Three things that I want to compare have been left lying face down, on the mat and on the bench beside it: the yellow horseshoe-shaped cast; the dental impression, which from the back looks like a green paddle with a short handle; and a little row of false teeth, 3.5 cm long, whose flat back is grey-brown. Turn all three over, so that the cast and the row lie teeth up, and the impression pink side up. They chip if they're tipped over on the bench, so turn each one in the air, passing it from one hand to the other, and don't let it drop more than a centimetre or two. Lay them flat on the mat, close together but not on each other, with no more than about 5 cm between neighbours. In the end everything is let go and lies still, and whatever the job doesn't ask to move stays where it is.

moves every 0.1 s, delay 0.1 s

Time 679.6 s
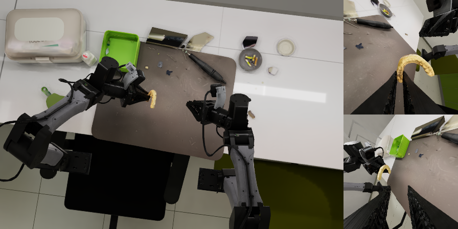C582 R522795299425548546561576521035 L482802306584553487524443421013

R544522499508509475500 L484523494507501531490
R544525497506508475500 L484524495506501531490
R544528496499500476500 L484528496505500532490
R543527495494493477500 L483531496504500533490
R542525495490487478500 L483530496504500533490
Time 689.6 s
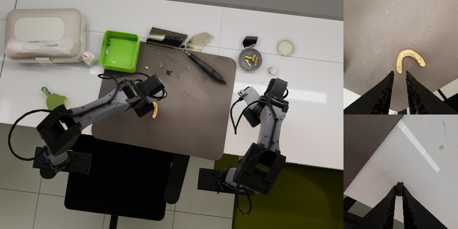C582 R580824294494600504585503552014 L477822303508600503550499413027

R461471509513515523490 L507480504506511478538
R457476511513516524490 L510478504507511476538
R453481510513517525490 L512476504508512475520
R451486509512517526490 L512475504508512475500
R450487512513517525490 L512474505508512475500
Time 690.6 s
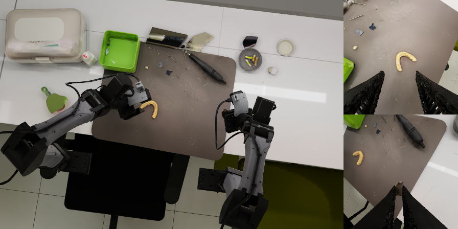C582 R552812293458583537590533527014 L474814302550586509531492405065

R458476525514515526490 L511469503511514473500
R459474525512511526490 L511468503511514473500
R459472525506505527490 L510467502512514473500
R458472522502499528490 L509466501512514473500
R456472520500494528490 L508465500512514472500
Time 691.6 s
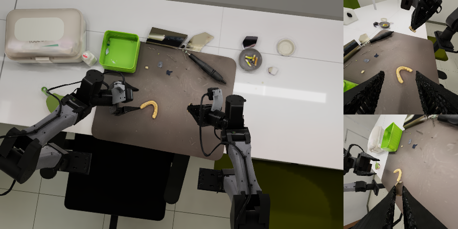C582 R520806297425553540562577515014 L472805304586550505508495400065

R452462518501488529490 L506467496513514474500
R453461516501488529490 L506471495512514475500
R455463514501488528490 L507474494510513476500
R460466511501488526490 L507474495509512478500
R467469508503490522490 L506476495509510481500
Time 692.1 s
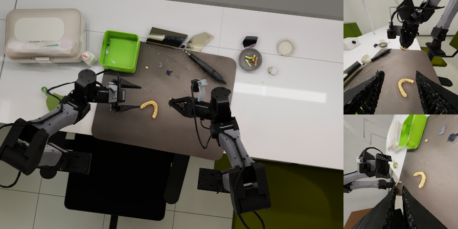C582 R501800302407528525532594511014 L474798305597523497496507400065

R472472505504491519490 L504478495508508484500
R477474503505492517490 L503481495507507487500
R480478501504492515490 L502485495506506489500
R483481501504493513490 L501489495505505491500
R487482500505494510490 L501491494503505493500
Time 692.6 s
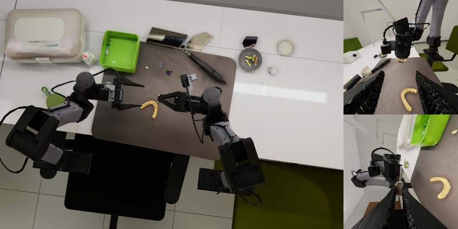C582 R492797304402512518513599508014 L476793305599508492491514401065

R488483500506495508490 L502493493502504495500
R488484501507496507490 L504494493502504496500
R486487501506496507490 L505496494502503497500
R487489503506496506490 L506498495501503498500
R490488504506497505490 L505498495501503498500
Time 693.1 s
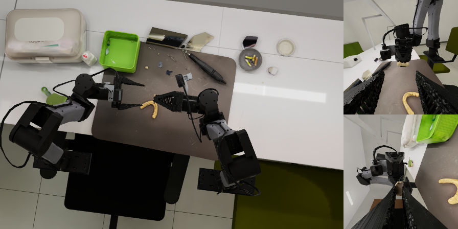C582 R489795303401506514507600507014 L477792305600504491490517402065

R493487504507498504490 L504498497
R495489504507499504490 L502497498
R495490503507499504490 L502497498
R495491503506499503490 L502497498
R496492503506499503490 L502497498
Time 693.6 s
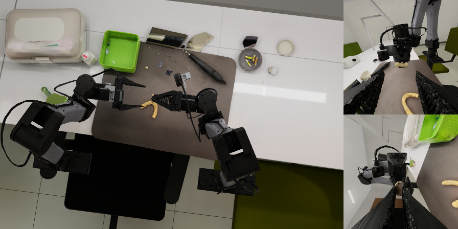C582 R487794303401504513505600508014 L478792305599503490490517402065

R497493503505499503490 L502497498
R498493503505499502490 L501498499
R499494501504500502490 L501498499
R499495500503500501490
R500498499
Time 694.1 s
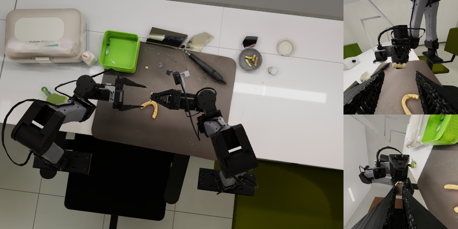C582 R486793304401501513503599511014 L478792304599502489489517402065

hold
hold
hold
L506498502502500500500
L511497504503501499500
L513498504503501499500
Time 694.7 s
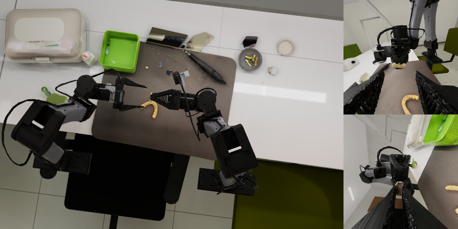C582 R486792304401501512502599512014 L479791304599502488488519403065

L509501505
L506501503
L507500503502498500500
L507500504502497500500
L508501503502497500500
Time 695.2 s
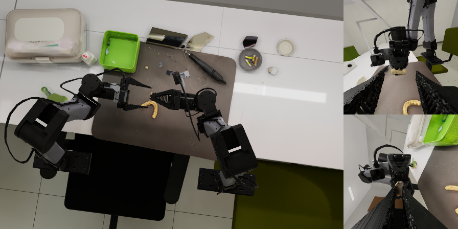C582 R486792304401501512502599512014 L483790303599501484484520403065

L507503503501496501500
L507503504501496501500
L505503506501496501500
L503503507501495501500
L501504507501495501500
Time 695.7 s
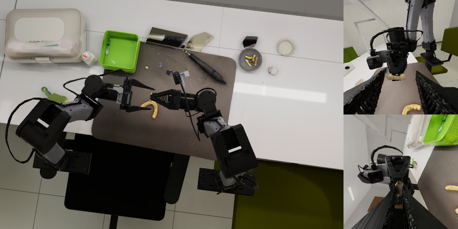C582 R486792304401501512502599512014 L485790302599501483483521404065

L501504507501496501500
L501504506501496501500
L501504506501496501500
L501504505501497501500
L500504504
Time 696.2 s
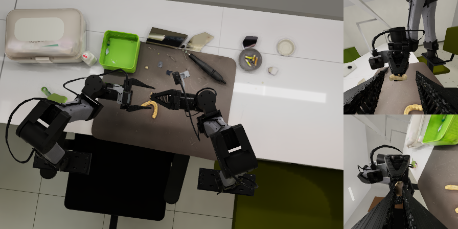C582 R486792304401501512502599512014 L485790303599501485485522404065

L500503502
L500502501
hold
hold
hold
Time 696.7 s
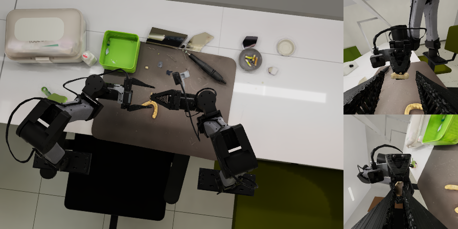C582 R486793304401501512503599512014 L485791304599502487487522403065

hold
hold
L500499500500500500460
L500499500500500500460
L500499500500500500460
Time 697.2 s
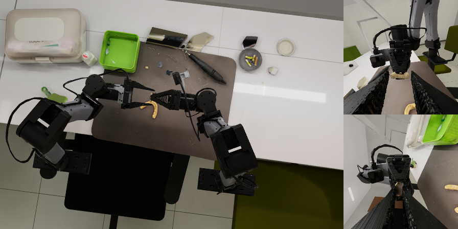C582 R486793304401501512503599512014 L485791304599502487487521403040

L500499500500500500467
L500499500500500500468
L500499500500500500468
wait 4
R500499500501500500516
R500499500501500500516
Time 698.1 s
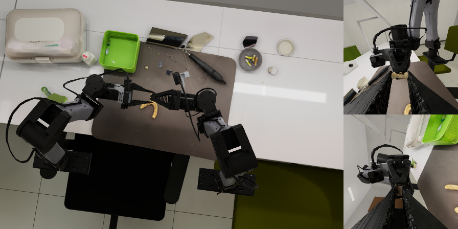C582 R486793304401501512503599512015 L485791304599502487486521403033

R500499500501500500513
hold
L499498500
L499498500
L499498500
L499498500
R510499498500500498500 L499498499
R521499497499500495500 L500498499
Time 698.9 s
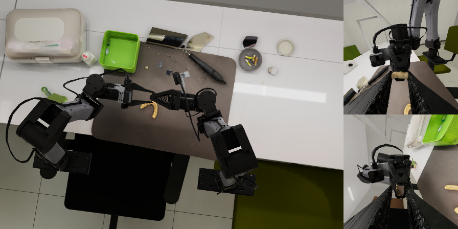C582 R486792304401501512503599513029 L485791304599503487486520403033

R533499493498499487500 L498503500501499504490
R541501491496499480500 L497509500500498508490
R529507490494497483500 L497509500500498508490
R530511486491496480500 L502515500498497514490
R536514482487496477500 L506522501497496520490
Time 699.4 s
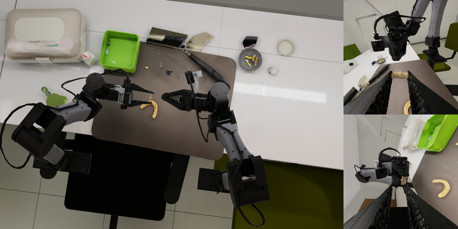C582 R498787304402515516518597518029 L485791303599508488486521403033

R530512481488497481500 L505519501497496518490
R535505477489497479500 L506522498497496521490
R540502474490497476500 L506530497495495525490
R530504476491497481500 L505526497496496521490
R532505473490497480500 L504524497497496522490
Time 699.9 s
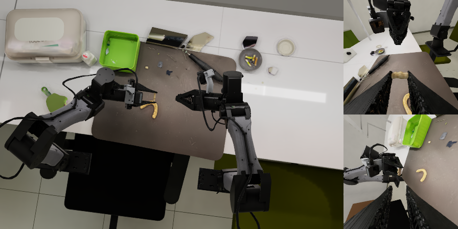C582 R511787302409539516541590513029 L489795304596528493487518402033

R534505472489497478500 L503526497496495525490
R536499478491498479500 L506525497497495528490
R532497481492498481500 L506525496497494529490
R520501482491498488500 L503530496496494531490
R510502485492498493500 L501536497495493533490
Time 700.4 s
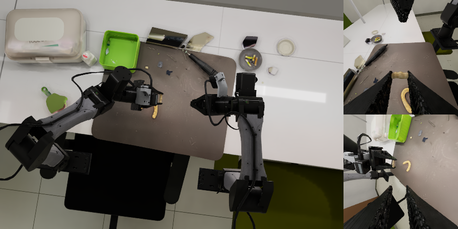C582 R523787297422561513562578510029 L494798304585553498488514402033

R504501490493499497500 L500541497494493534490
R502499494495500499500 L497545496493492535490
R502497497496500500500 L494545495493492536490
R501496498496500500500 L493543495493492535490
R501497499496501500500 L491542496493491535490
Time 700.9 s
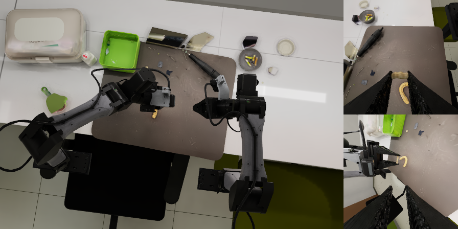C582 R525787294425565509566575509029 L499805304562578502490510401033

R501499500497501501500 L488542495493490535490
R501503500497501501500 L485542494493490536490
R500503500 L483541493493490536490
R499502501 L481540492494490535490
L479539492494491535490
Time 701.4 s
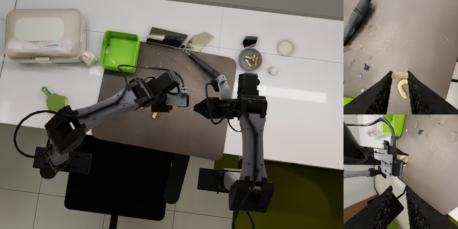C582 R525787294425565509566575507029 L503813304532595503496505400033

L477536491494491532490
L476532491494492529490
L475529490495494523490
L478526491495495517490
L481525491496496513490
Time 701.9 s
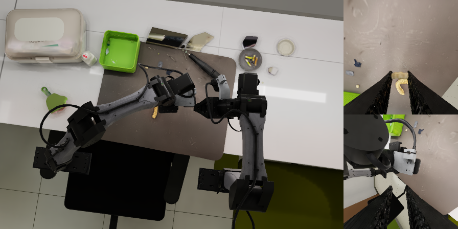C582 R525787294425565508566575506029 L503820305509600503501503400033

L485525492496497511490
L486527492496498510490
L486529491496498510490
L487527491496498509490
L487525491496498509490
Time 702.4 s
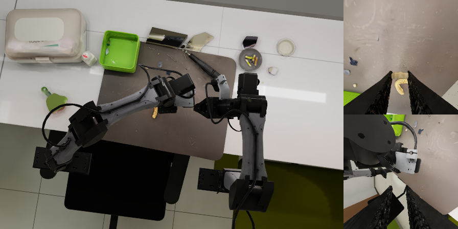C582 R525787294425565508566575506029 L501822304505600502502502400033

L487525491496498509490
L487525491496498509490
L487525491496498509490
L487524491496498508490
L488521492496498508490
L491513494497499505490
L495504497499499503490
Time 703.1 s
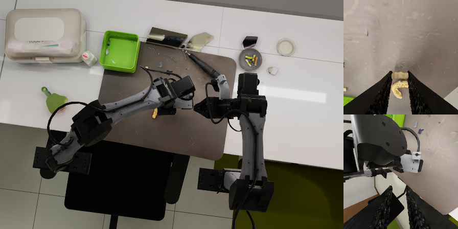C582 R525787294425565508566575506029 L499828303499600500504500400033

L496499498
L496498498
L497498498
L498498499
L499498499
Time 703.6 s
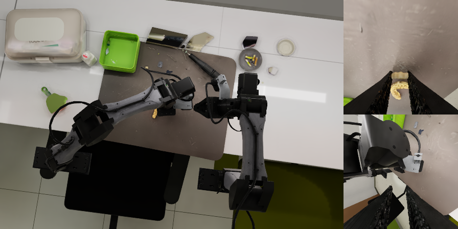C582 R525787294424565509565575506029 L498829302498600499505499400033

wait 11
L502500502
L504502503
L504505503
L504507503
L504510503
L504513503
L504516503
L504519503
L504522503
L504523503
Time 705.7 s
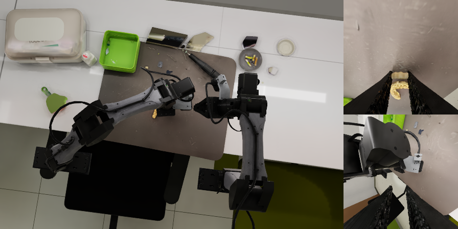C582 R525787294424565509565575506029 L498830302497600499504499400033

L505523503
L500500500500500500490
L500500500
L501500501
hold
L501500500500500499516
L501499501500500499516
L501499501500500499514
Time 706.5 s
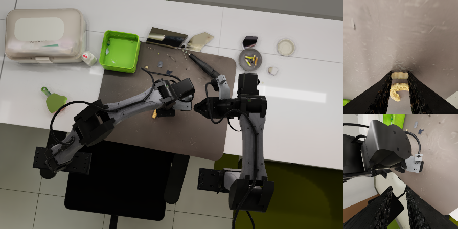C582 R525787294424565508565575506029 L498830302496600499504499400040

L501499503
L501487502
L501474502
L499460502501493500540
L499447503503485499540
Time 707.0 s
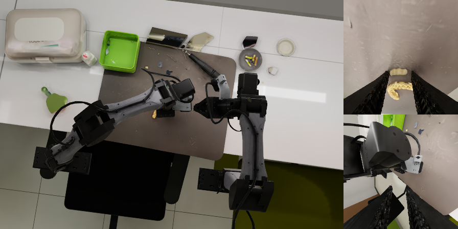C582 R525787294424565508565575506029 L497829301495600498504498400057

L487445503504478499527
L472448503504474499507
L460460503503473499500
L451476503503473501500
L459490505502478502500
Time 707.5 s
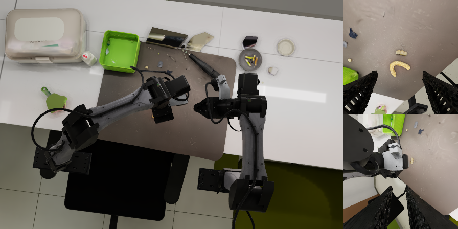C582 R525787294424565508565575506029 L491813301496600501528502404093

L463495507502478501500
L465496507504478499500
L472494507504481497500
L473490511506480496500
L473490513507478495500
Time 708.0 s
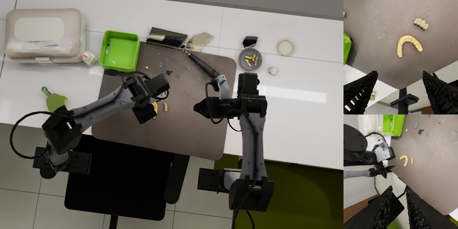C582 R525787294424565508565575506029 L473813300490599498552504414093

L476494511506481496500
L472494511506480496500
L470494511507479496500
L475495510506482497500
L472494511507480497500
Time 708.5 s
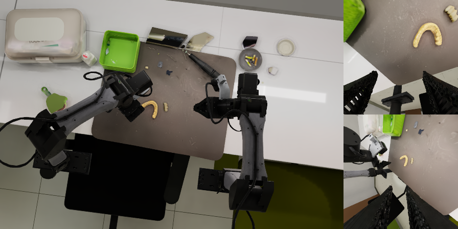C582 R525787294424565508565575506029 L460812301490599499571507429093

L470495511507479497500
L472497509506482497500
L470495511506481497500
L469495511507479498500
L473496510506482498500
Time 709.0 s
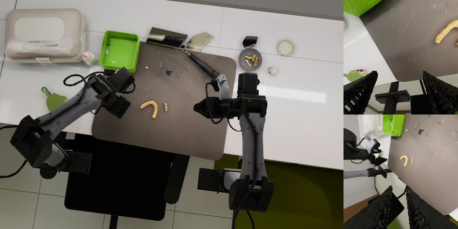C582 R525787294424565508565575506029 L448811302490599500584509446093

L470496510506481499500
L467496510506480499500
L471498508506483499500
L468497509507482499500
L466497509507480499500
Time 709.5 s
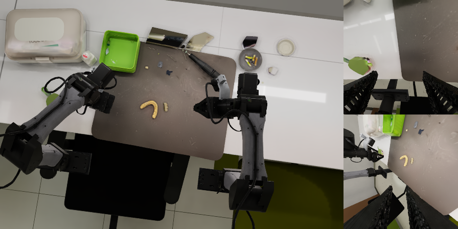C582 R525787294424565508565575506029 L433811303489599500595511470093

L470497509506483499500
L468497510506482500500
L465498509506481500500
L469498508506483500500
L466498508506482500500
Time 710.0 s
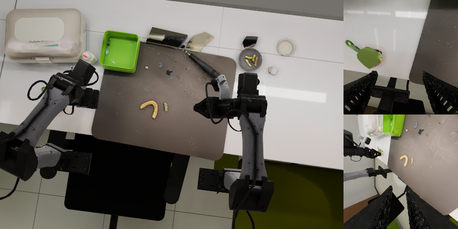C582 R525787294424565508565575506029 L421811304488599500599512492093

L465497509506481501500
L469498508506484501500
L469500508506484501500
L470502508506485501500
L469503509506484501500
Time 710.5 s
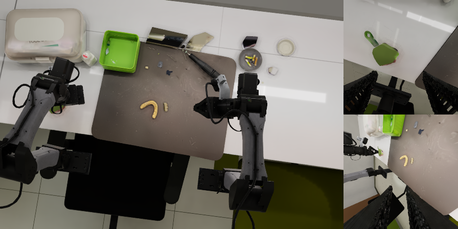C582 R525787294424565508565575506029 L406811304487599499598513517093

L475507509506486501500
L483509509506489501500
L487510509506491501500
L489509510506492501500
L491509510506494501500
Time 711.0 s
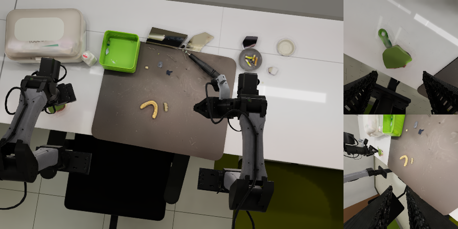C582 R525787294424565508565575506029 L399814304487599498594513532093

L493509510505495501500
L495509509505497502500
L495510509504497502500
L495510508504497501500
L495508508503498501500
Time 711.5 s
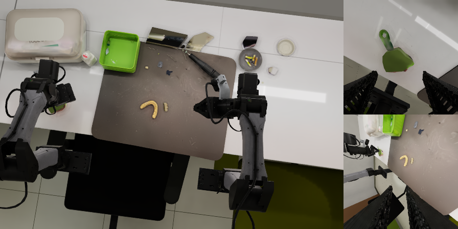C582 R525787294424565508565575506029 L397817305487599500593512536093

L496505508503498501500
L496504508502498501500
L496504507
L496504506
L497502506
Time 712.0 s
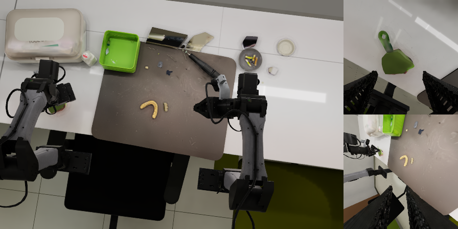C582 R525787294424565508565575506029 L397818305487599501592512536093

L498501504
L499501502
hold
hold
hold
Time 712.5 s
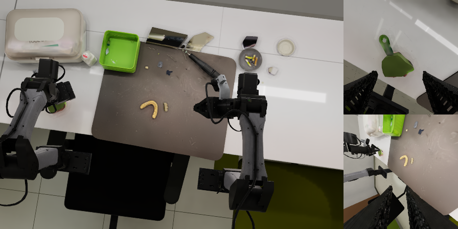C582 R525787294424565508565575506029 L396819307486599502592512538093

hold
L499503498501500500500
L498505497501500499500
L498505497
L498504500503501498500
L500504501504502498500
L500503501504503497500
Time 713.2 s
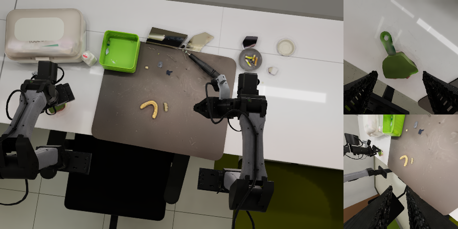C582 R525787294424565508565575506029 L395822305486599501591512540093

L502502503504504497500
L503502506504504498500
L504501506504504498500
L504503505503504497500
L504504504502504498500
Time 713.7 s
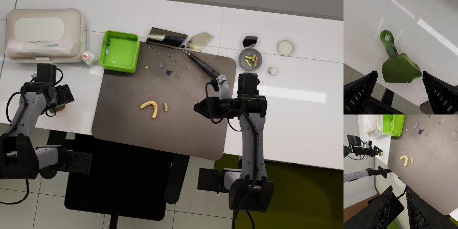C582 R525787294424565508565575506029 L394824305486599502590512541093

L504504503502504498500
L504506503501504498500
L503508502501504498500
L503507502501504498500
L503507503501504498500
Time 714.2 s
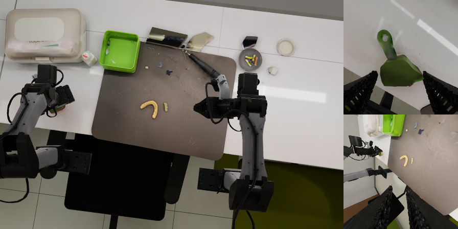C582 R525787294424565508565575506029 L394826305486599503591511541093

L503507504501504498500
L503507503500504498500
L503507503500504498500
L503507503501504498500
L502509503501504498500
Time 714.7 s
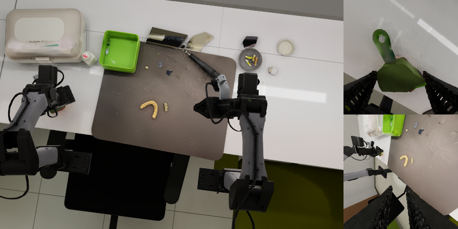C582 R525787294424565508565575506029 L394829305486599503591511541093

L502509502501503498500
L502510502500503498500
L500500500500500500500
hold
L500499500
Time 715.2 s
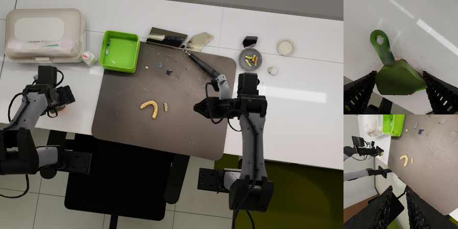C582 R525787294424565508565575506029 L393830305487599504591510540093

L500498500
L500497500
L500496500
L500496500
L500495500
L500494500
L500493500
L500493500
R497501502499500502525 L500492500500500500460
R494502504498501504525 L500492500500500500460
R490503507497501507512 L500492500501500500460
R487504509496501510500 L501492500501501500460
R484503510496501511500 L502480500501502497460
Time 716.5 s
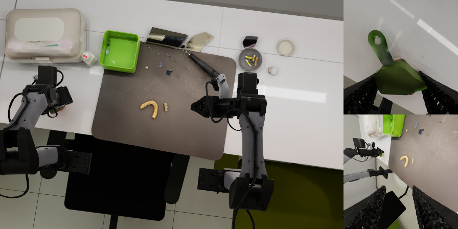C582 R525787294423564508564577504053 L393830305487599504591511541077

R483502510496502512500 L502469500502503494490
R483501510497502512500 L508457502504505487490
R483500511497502513500 L516452503504509481490
R487499509498501510500 L518464500502510482490
R487499510498501510500 L530471495501513480490
